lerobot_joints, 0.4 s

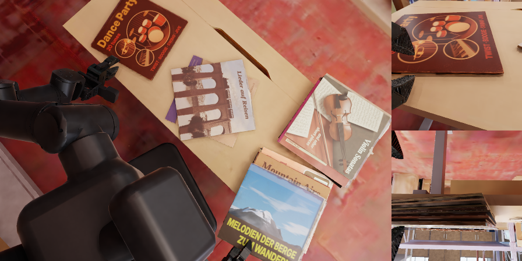R joints 17 -26 28 -48 71 -6 -55, 237 -282 -1, 90 32 -29, 27 11 96, 95. L joints 55 35 11 -81 -29 2 17, 93 608 41, 64 39 -66, -56 -35 -75, 33. Camera 160 29 1232, 7 14 -99, 88 -47 0
{"right_j1.pos": 16.9, "right_j2.pos": -26.2, "right_j3.pos": 27.9, "right_j4.pos": -48.2, "right_j5.pos": 70.7, "right_j6.pos": -5.8, "right_j7.pos": -54.7, "right_grip.pos": 100, "left_j1.pos": 55.3, "left_j2.pos": 34.5, "left_j3.pos": 11.3, "left_j4.pos": -80.6, "left_j5.pos": -28.8, "left_j6.pos": 1.9, "left_j7.pos": 17.0, "left_grip.pos": 35}

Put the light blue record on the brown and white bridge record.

{"right_j1.pos": 19.9, "right_j2.pos": -27.6, "right_j3.pos": 27.3, "right_j4.pos": -52.9, "right_j5.pos": 70.5, "right_j6.pos": -4.9, "right_j7.pos": -52.5, "right_grip.pos": 100, "left_j1.pos": 55.2, "left_j2.pos": 34.5, "left_j3.pos": 11.2, "left_j4.pos": -80.5, "left_j5.pos": -28.8, "left_j6.pos": 1.9, "left_j7.pos": 17.0, "left_grip.pos": 36}
